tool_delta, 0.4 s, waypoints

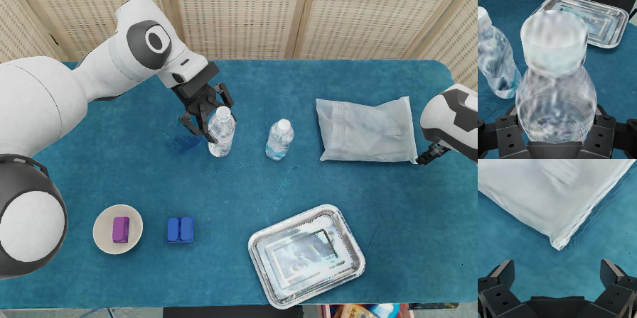R 498 784 324, 0 100 0, 81 0 59, 85. L -33 737 360, 54 68 -50, -67 -2 -74, 56. Camera 877, 1 93 36, 100 -1 0

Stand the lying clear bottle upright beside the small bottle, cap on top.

R500500500500500500501 L518495503499509504460
